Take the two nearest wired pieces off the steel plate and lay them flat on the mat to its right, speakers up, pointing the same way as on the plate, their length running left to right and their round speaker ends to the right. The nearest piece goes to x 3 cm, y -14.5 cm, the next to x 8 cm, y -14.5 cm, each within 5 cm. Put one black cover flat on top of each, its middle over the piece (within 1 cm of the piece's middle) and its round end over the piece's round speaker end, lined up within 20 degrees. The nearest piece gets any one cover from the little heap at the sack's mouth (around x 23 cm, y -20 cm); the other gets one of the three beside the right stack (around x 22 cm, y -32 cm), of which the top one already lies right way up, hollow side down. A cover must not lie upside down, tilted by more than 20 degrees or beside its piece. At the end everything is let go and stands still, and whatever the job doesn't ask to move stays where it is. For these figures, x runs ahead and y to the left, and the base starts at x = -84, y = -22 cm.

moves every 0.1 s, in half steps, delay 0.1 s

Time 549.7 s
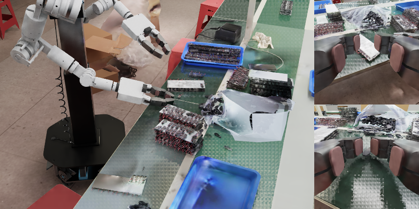C534 R517775670597525496495504400023e344704693 L508740730566546441432504426045e381731842 E500528

hold
hold
hold
hold
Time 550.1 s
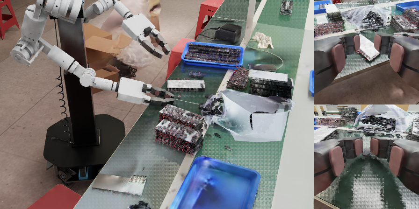C534 R517775670597525496495504400023e344704693 L508740730566546441432504426046e381731842 E500528

hold
hold
hold
hold
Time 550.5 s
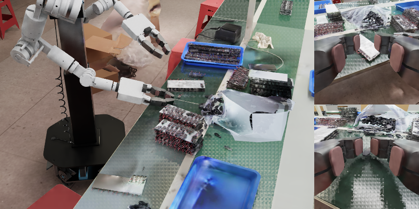C534 R517775670597525496495504400023e344704693 L508740730566546441432504426046e381731842 E500528

hold
hold
hold
hold
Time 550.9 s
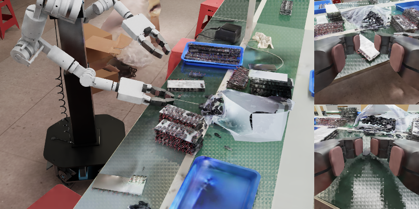C534 R517775670597525496495504400023e344704693 L508740730566546441432504426046e381731842 E500528

hold
hold
hold
hold
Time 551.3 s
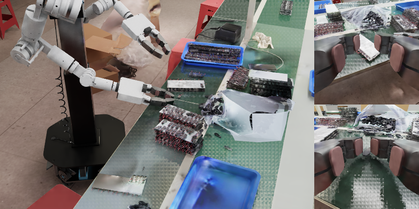C534 R517775670597525496495504400023e344704693 L508740730566546441432504426046e381731842 E500528

hold
hold
hold
hold
